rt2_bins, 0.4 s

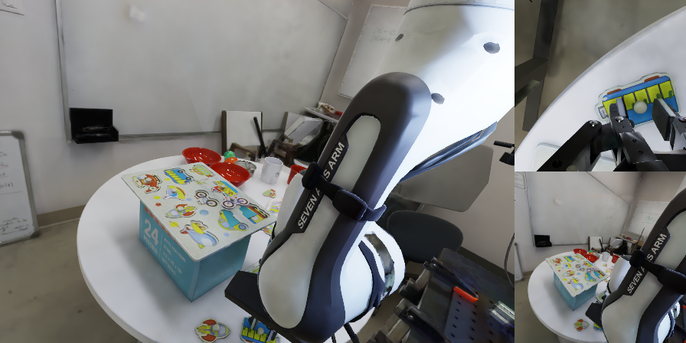R 378 194 21, 0 0 -100, 96 26 0, 31. Camera 254 499 485, 56 -72 -42, -69 -68 24

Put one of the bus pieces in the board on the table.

0 128 128 128 128 128 128 165
